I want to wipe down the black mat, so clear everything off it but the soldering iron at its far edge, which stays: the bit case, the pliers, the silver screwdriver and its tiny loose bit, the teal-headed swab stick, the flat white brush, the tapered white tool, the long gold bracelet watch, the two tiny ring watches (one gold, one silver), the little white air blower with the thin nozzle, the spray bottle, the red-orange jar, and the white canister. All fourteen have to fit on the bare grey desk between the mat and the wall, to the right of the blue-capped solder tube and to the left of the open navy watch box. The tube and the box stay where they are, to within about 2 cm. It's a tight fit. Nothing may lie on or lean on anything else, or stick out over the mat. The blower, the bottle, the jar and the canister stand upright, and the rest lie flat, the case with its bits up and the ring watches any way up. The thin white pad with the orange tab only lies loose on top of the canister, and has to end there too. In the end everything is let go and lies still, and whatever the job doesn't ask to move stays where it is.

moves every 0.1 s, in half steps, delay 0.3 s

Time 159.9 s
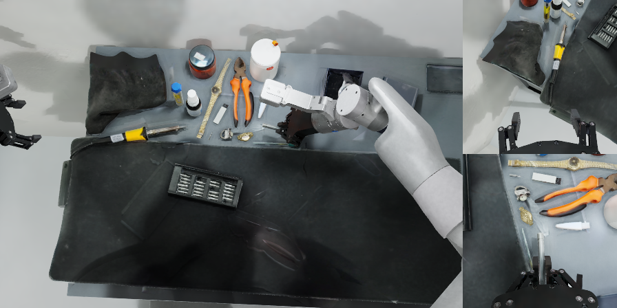C574 R528792346451586513526500597008e601715270 L407756337551582527547500412070e374699241

R498536499
R500526498
R500522498
R498514499501498498514
R498508499
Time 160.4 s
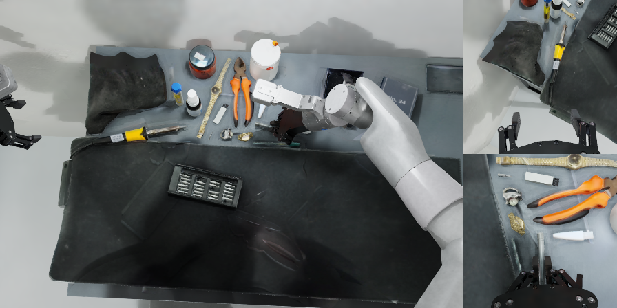C574 R525801348451586512525501597008e595719274 L407756337551582527547500412070e374699241

R498504499500498500496
R498504499500500500491
R500504498500500500495
R500504498
hold
